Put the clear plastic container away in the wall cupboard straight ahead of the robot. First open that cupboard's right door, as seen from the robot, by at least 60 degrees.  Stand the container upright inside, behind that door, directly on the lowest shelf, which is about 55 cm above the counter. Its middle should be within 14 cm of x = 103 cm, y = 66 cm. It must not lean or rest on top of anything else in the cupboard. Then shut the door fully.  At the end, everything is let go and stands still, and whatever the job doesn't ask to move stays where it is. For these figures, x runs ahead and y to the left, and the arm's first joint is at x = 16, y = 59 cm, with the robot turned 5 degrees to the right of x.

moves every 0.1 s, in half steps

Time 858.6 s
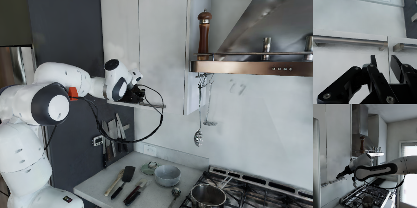C513 R472560544527558577406500533030e409533389

R500496504
R501496503
hold
hold
hold
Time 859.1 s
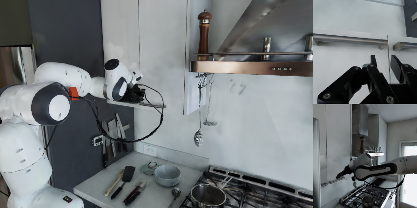C513 R472559545528557577406500533030e410533389

hold
hold
hold
hold
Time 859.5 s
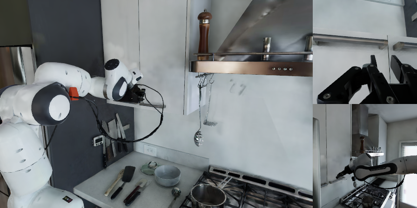C513 R472559545527557577406500533030e410533389

hold
hold
hold
hold
